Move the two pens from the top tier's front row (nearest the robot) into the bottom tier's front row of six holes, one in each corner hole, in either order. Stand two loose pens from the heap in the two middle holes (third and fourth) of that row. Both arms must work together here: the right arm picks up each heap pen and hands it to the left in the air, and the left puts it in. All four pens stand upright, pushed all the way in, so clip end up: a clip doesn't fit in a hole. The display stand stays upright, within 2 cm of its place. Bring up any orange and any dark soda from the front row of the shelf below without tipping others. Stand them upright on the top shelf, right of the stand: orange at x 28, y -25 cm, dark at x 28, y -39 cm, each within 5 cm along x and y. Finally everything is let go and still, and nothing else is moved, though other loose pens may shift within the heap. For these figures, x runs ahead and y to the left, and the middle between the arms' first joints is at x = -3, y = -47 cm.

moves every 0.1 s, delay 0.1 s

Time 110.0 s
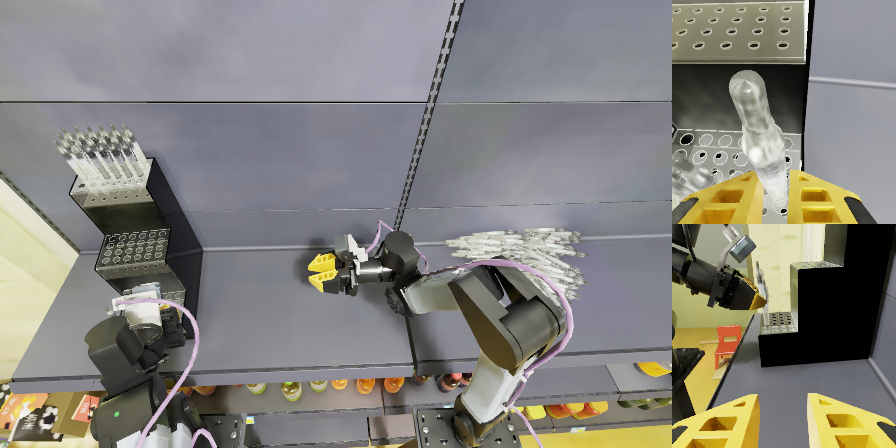C551 R490653341400501494494502600020 L416662327480544587598502521010

hold
L500502501498499499492
L499506501497499499492
L499506501497499499492
L498507500496499499492
L498509500496499498492
L498508500496499499492
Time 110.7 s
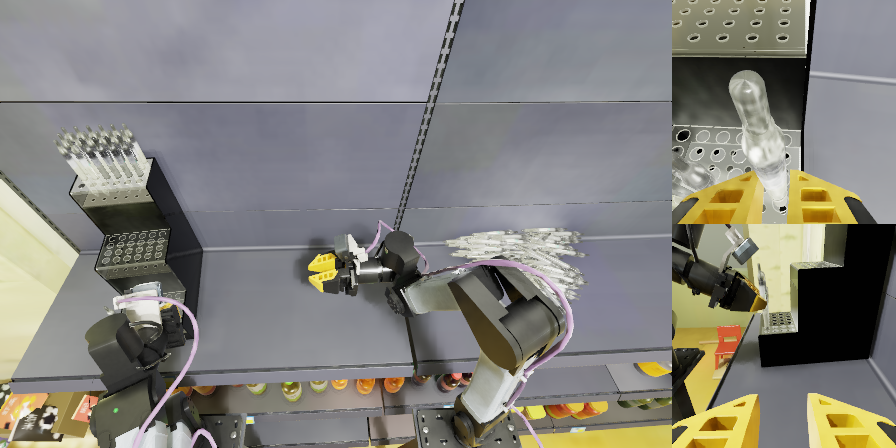C551 R490653341400501494494502600020 L416664327481547586598501521010

L500508501496499498492
L500509500496499498492
L499507500496499499492
L498508500498499499492
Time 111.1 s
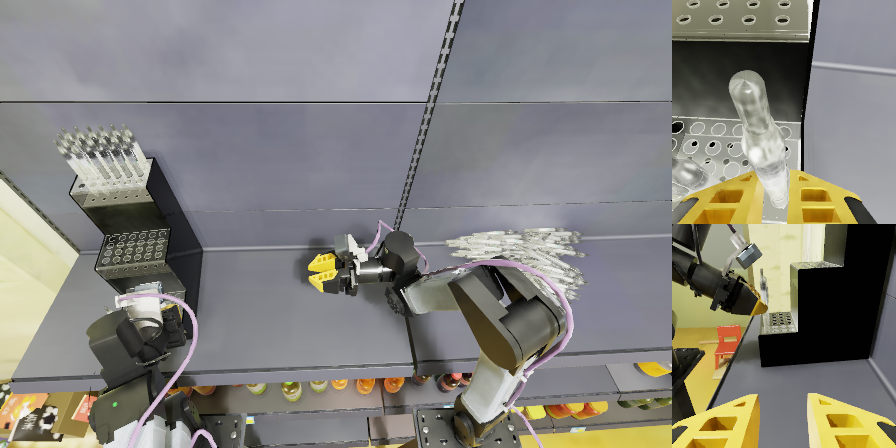C551 R490653341400501494494502600020 L416666327482551584598500521010

L498510500
L500511500500499500492
L500514500
L500517500
